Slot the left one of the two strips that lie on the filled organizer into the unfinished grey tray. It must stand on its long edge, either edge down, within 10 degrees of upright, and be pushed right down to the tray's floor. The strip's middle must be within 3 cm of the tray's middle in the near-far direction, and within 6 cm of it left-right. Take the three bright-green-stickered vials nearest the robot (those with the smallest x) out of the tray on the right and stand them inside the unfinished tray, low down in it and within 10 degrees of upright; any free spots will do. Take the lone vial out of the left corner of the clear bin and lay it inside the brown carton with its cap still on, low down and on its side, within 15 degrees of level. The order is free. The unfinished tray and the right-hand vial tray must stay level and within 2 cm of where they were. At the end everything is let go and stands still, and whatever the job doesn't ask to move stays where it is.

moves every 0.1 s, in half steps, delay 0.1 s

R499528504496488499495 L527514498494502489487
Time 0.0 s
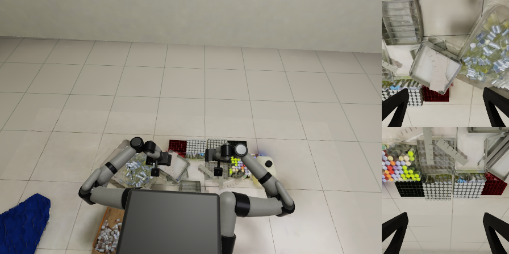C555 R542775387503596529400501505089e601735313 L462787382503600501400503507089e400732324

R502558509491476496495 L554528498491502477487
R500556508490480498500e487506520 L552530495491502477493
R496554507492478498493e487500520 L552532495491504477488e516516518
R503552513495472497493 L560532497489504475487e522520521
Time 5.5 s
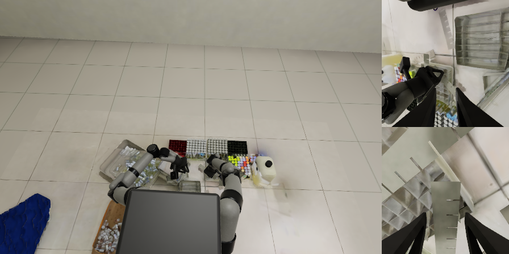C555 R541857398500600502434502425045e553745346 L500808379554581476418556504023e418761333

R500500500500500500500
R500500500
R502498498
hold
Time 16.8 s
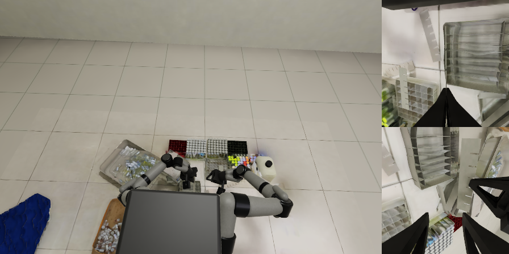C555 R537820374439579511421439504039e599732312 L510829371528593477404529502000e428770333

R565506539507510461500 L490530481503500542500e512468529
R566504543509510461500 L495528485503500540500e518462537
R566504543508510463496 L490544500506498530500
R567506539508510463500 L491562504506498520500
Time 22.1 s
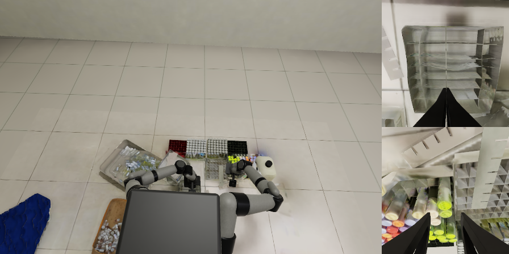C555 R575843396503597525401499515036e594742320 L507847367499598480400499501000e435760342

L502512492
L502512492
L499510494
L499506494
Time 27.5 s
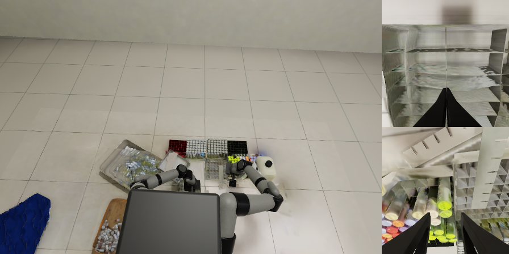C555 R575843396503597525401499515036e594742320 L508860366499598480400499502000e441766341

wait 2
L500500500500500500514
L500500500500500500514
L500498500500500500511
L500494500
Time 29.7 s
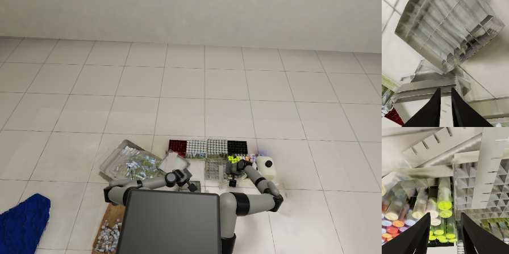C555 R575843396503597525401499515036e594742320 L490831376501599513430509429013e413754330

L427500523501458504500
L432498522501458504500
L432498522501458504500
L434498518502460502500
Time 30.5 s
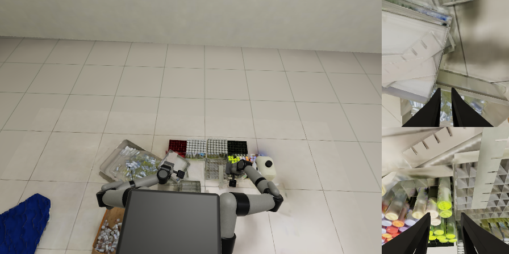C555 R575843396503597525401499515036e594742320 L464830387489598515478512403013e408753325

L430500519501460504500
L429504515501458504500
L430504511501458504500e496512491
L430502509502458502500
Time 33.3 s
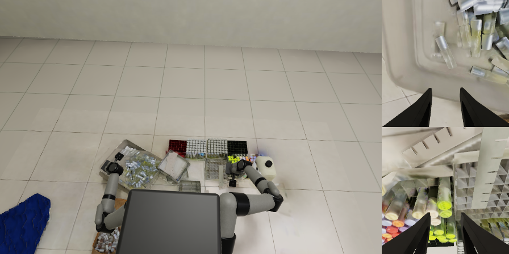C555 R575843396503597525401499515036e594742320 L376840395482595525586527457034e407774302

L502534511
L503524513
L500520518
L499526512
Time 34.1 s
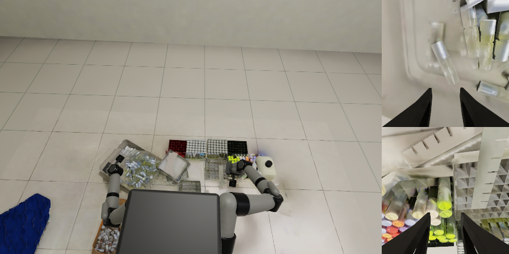C555 R575843396503597525401499515036e594742320 L374852397483596524586526457034e412777308

L505508507
L503510507
L502510509
L505506507
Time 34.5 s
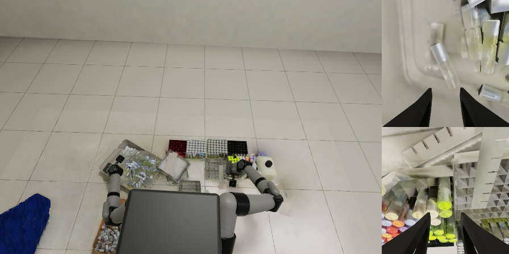C555 R575843396503597525401499515036e594742320 L374854397483596524586526457034e413777310

L507500508
L505498507
L505498507
L505498505
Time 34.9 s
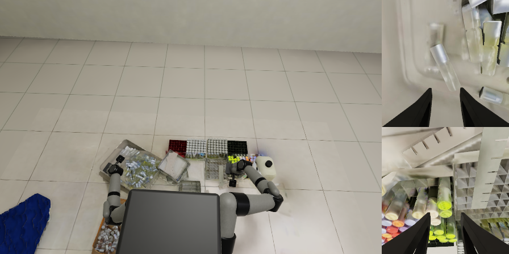C555 R575843396503597525401499515036e594742320 L374855398483595524587526457034e413777310

L505498503
L505498503
L503498503
L503500503
L503500503
L505498505
L505498505
L505498505
L502498502
hold
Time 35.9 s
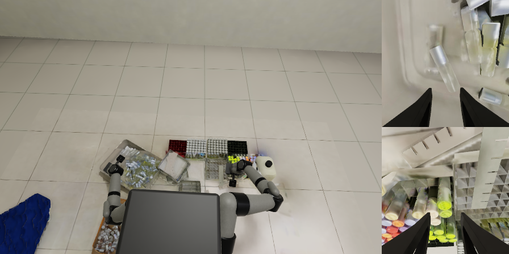C555 R575843396503597525401499515036e594742320 L374855398483595525586526457034e414777311

hold
L502504502
L502508502
L503512503
L503512503
L503512505
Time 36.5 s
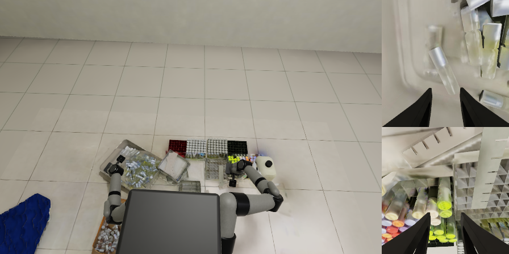C555 R575843396503597525401499515036e594742320 L375856398483595524586526457034e414778312

L501512504
L502512502500502498505
L502512502500502498505
L502512502
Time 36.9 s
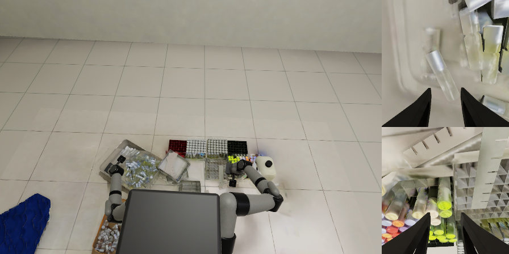C555 R575843396503597525401499515036e594742320 L375859399484596525586526456037e415778313

L501512504
L501512504
L501512504
L501510504
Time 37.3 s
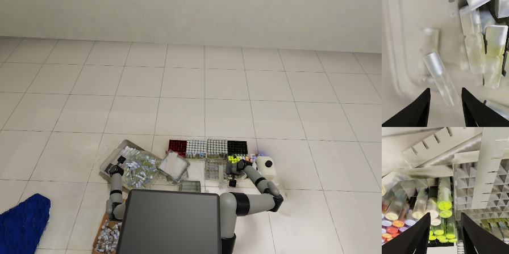C555 R575843396503597525401499515036e594742320 L374861399484596525586526456038e417778315

L501510506
L499510506
L499508504
L501508504
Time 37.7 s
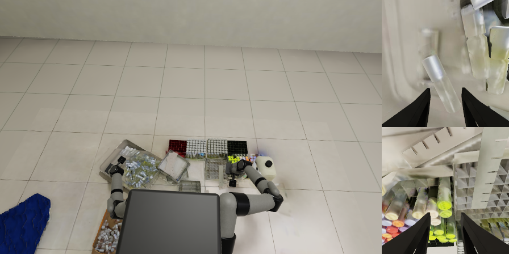C555 R575843396503597525401499515036e594742320 L374863400484596525586526456038e418777317

L501508504
L502510502
L501508504
L500508502
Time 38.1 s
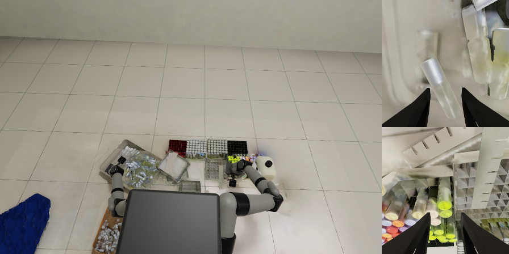C555 R575843396503597525401499515036e594742320 L374865401484596525586526456038e419777320

L500510502
L502514500
L504510499
L500500500
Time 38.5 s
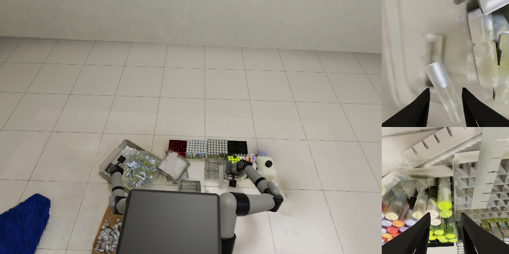C555 R575843396503597525401499515036e594742320 L373865402483595525586527456039e419776322

L500500500
hold
L501502496
L503502497
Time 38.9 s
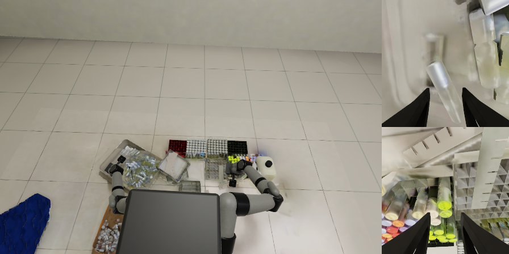C555 R575843396503597525401499515036e594742320 L373865402483595525586527456039e419776322

L503502495500500500495
L505502495500500500495
L508506490498500500490
L505508485498498500490
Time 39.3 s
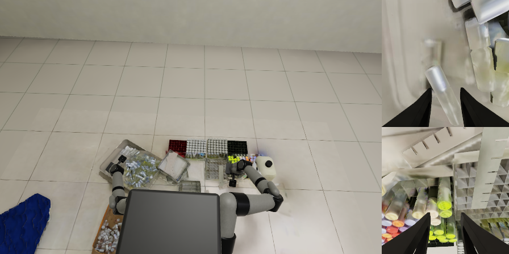C555 R575843396503597525401499515036e594742320 L374864403483595526585527455031e420776321

L507508485498498500490
L507508487498498500490
L503506488498498500490
L502506490498498500490
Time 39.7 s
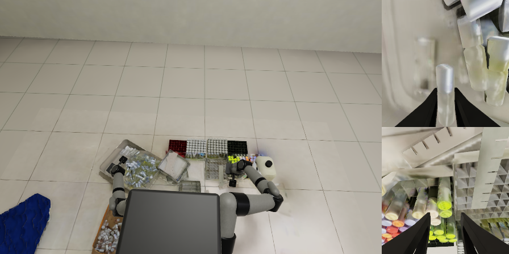C555 R575843396503597525401499515036e594742320 L375865402483595526585527455019e419777320

L500506490498498500495
L500506492498498500495
L500506492498498498495
L500504492498498498505
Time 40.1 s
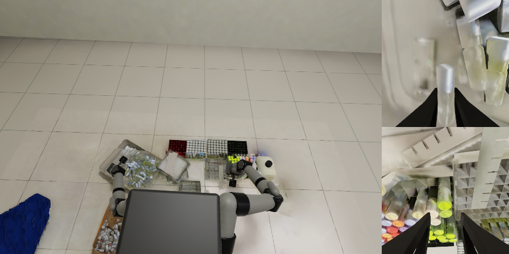C555 R575843396503597525401499515036e594742320 L375865402483595526585527455019e418778317

L501504494
L500504492
L499504494
L500504492
L501504494
L499504494
L500504492
L500504492
L499504494
L500506492
L501504494
L499504494
L499504494
L500504492
L500504492
L499504494
L500506492
L501504494
L499504494
L501504494
L500504492
L503480486
L508458481
L511426470
L511408457
L510400445
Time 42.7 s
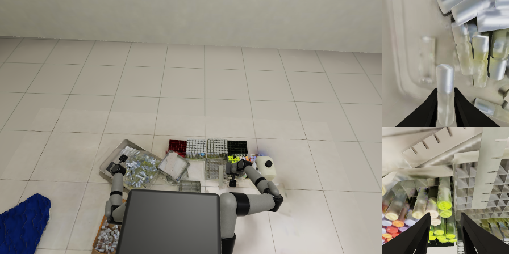C555 R575843396503597525401499515036e594742320 L379851399484595527585527456019e413778308

L510406437
L513448423496508501500
L515486415494518499500
L517508405493520496500
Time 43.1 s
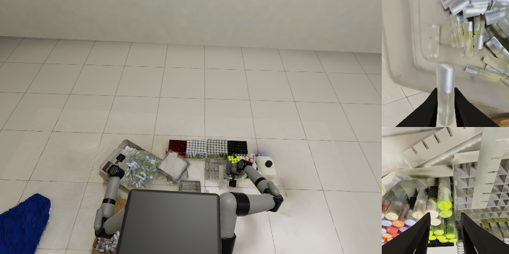C555 R575843396503597525401499515036e594742320 L380835388484594529583529452019e406775292

L513512433493514496500
L515510442495514497500
L515506434498518498500
L514510417498518500500
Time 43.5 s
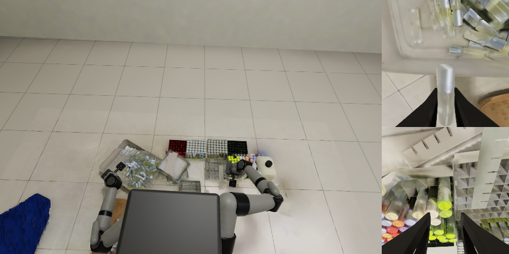C555 R575843396503597525401499515036e594742320 L381834376486594530576530443019e406775278

L519522433493512494500
L517518434495512495500
L512504435498516498500
L514508417497518497500
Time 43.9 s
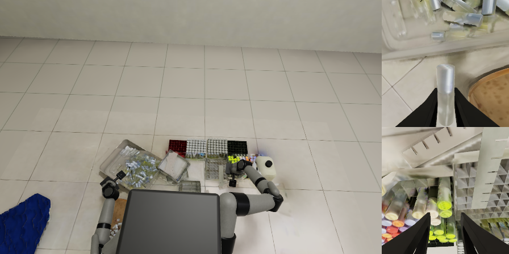C555 R575843396503597525401499515036e594742320 L383835364489594531570530435019e411776265

L517518434495512495500e551518444
L512512437497510497500e561522446
L514504436500514498500
L511506421498518498500
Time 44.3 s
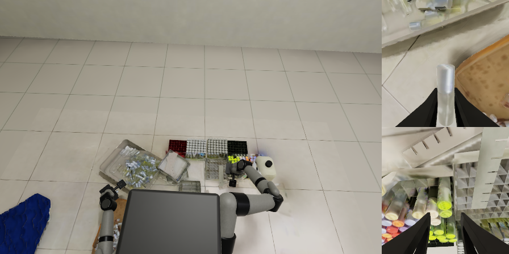C555 R575843396503597525401499515036e594742320 L386837352494595531562528426019e422779254

L506512436497508497500
L504522444498506498500e580532489
L506532444498512500500e583530496
L504540437498508498500
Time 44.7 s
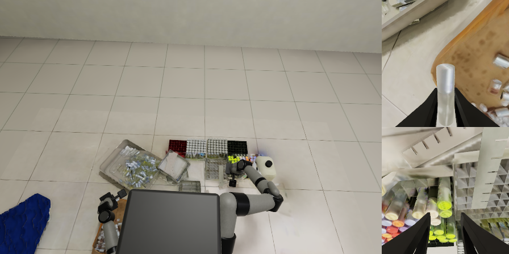C555 R575843396503597525401499515036e594742320 L388842341498595530554527420019e438784249

L500526455
L497524475e536516512
L498532483e536522520
L497532487
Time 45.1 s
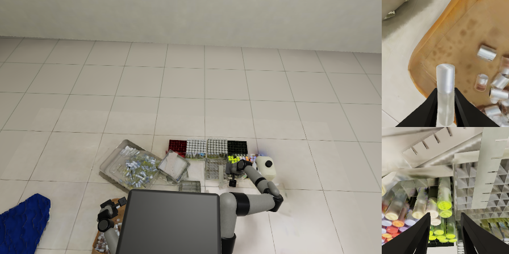C555 R575843396503597525401499515036e594742320 L388848334498596529553525419019e447788249

L503524495
L501520496e527518526
L501518496e535524534
L500514498
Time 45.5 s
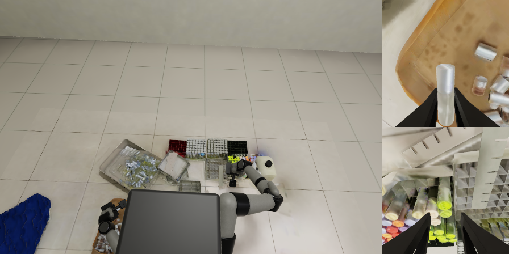C555 R575843396503597525401499515036e594742320 L389853333499595530553526419019e451790253

L495508493
L495510493e522514529
L495512493e529518537
L499510496
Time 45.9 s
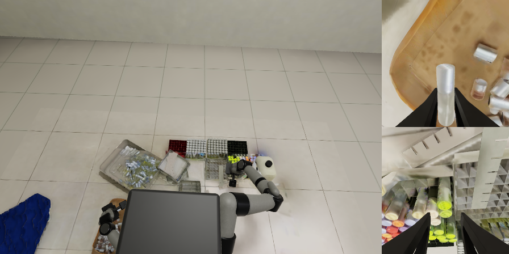C555 R575843396503597525401499515036e594742320 L388855333499595530553526419019e455793257

L499502496
L495500495e506504511
L495498495e506504511
L497500495
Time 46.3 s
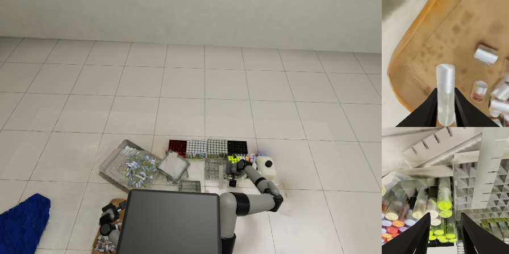C555 R575843396503597525401499515036e594742320 L388855333499595530553526419019e458794260

L499500496
L497500495
L497498495
L497498495
L497498495
L497498495
L497498495
hold
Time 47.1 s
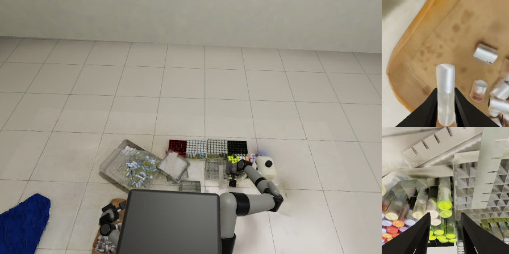C555 R575843396503597525401499515036e594742320 L388855332499595530553526419019e458794260

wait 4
L500506500
L500510502500502500500
L500514502
L500510502e519512535
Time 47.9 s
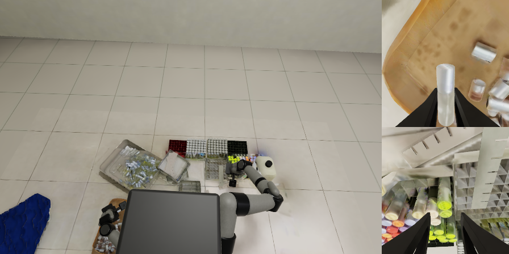C555 R575843396503597525401499515036e594742320 L388857331499596529553525419019e459795262

L501510506e523514542
L503510507
L502514500
L500510500
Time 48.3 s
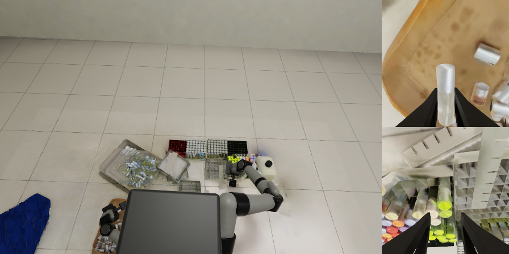C555 R575843396503597525401499515036e594742320 L388858332499596529553525419019e461796267

L502512502e512506527
L501512504e513508534
L501514504
L500508502
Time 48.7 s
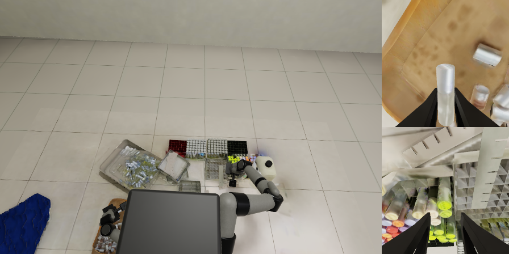C555 R575843396503597525401499515036e594742320 L388861332500596529552525419019e462797270

L498508502
L499510504e503504515
L499514504e503504515
L499508504
